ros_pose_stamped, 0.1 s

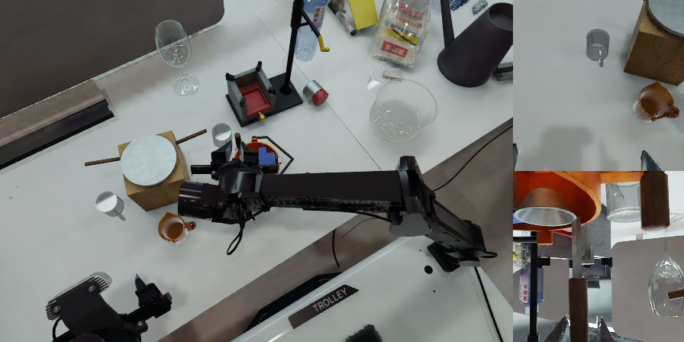R 404 8 147, 77 -43 -47, 49 87 1, 11. L 236 319 208, 77 3 -63, 4 -100 0, 77. Camera 117 126 771, 32 -18 -93, -48 -87 1
right_pose: {position: {x: 0.4040, y: 0.0079, z: 0.1467}, orientation: {x: 0.217, y: 0.829, z: -0.127, w: 0.499}}
right_gripper: {position: 0.0111}
left_pose: {position: {x: 0.2359, y: 0.3186, z: 0.2078}, orientation: {x: -0.904, y: -0.015, z: -0.427, w: 0.009}}
left_gripper: {position: 0.0774}

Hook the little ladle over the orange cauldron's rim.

right_pose: {position: {x: 0.4060, y: 0.0137, z: 0.1382}, orientation: {x: 0.218, y: 0.837, z: -0.112, w: 0.490}}
right_gripper: {position: 0.0000}
left_pose: {position: {x: 0.2358, y: 0.3186, z: 0.2080}, orientation: {x: -0.904, y: -0.015, z: -0.427, w: 0.009}}
left_gripper: {position: 0.0776}
